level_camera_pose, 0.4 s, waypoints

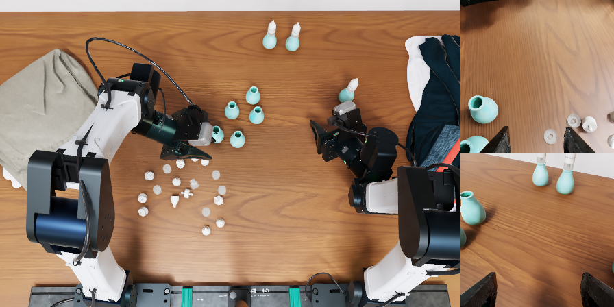R 227 829 374, -39 36 85, 91 1 42, 59. L -41 775 283, 79 59 -16, -19 -1 -98, 38. Camera 908, 1 94 33, 100 -1 0
R557707343461536585591501542059 L490694321579559484481499402038

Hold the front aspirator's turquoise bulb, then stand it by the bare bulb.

R578711349474536590596501527059 L490691324580558484481500402038
